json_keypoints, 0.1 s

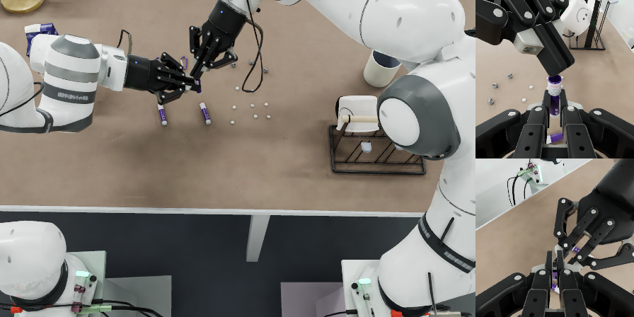R 423 67 182, -57 50 -65, 66 75 0, 8. L 422 76 133, 6 -91 -41, -100 -6 0, 12. Camera -146 -27 998, 40 0 -91, 2 -100 1
{"right": {"points": [491.3, 6.6, 260.4, 413.9, 56.2, 182.1, 432.0, 76.8, 182.1]}, "left": {"points": [415.3, 185.5, 181.9, 406.3, 75.0, 133.2, 438.4, 77.1, 133.2]}}

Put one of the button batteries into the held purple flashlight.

{"right": {"points": [491.4, 6.6, 260.6, 406.9, 48.2, 182.3, 439.2, 85.0, 182.3]}, "left": {"points": [415.4, 185.6, 182.0, 412.4, 75.5, 133.3, 432.3, 76.8, 133.3]}}
